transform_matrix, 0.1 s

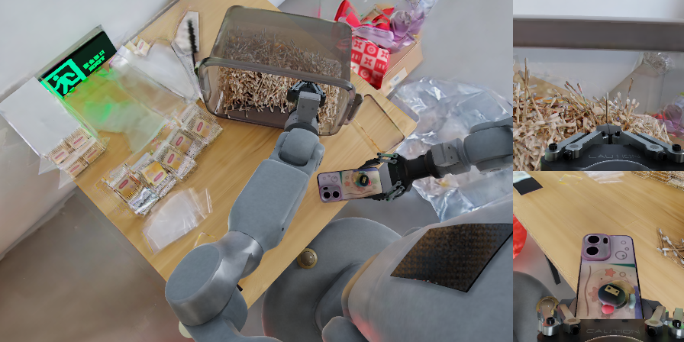R 183 -210 56, 45 55 -70, 78 -63 0, 75. L 470 -313 113, 50 -74 -46, -83 -56 1, 1. Camera 220 135 994, 18 -19 -97, -71 -70 0
right matrix: 0.445 0.775 0.449 0.183 0.546 -0.632 0.550 -0.210 0.710 0.000 -0.704 0.056; gripper: 0.075
left matrix: 0.263 -0.828 0.495 0.470 -0.379 -0.561 -0.736 -0.313 0.887 0.006 -0.462 0.113; gripper: 0.001

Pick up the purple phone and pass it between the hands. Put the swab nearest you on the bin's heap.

right matrix: 0.349 0.869 0.351 0.196 0.612 -0.495 0.616 -0.189 0.710 0.000 -0.705 0.058; gripper: 0.058
left matrix: 0.263 -0.828 0.495 0.472 -0.381 -0.560 -0.735 -0.317 0.886 0.005 -0.463 0.105; gripper: 0.000
